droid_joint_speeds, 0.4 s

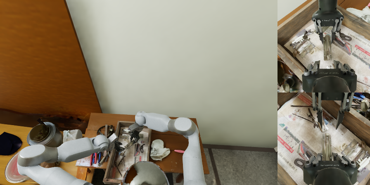R joints 26 88 -94 67 42 -4 -57, 445 97 35, -23 26 -94, 76 65 0, 32. L joints 149 20 -80 -121 -81 34 -5, 396 164 62, 31 -38 -87, -78 -63 0, 45. Camera -49 13 1200, 68 4 -74, 6 -100 0

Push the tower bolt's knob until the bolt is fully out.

[-0.15, -0.05, 0.19, -0.04, -0.23, -0.06, -0.08, 0.85, -0.08, 0.10, 0.14, 0.01, -0.14, -0.06, -0.14, 0.56]
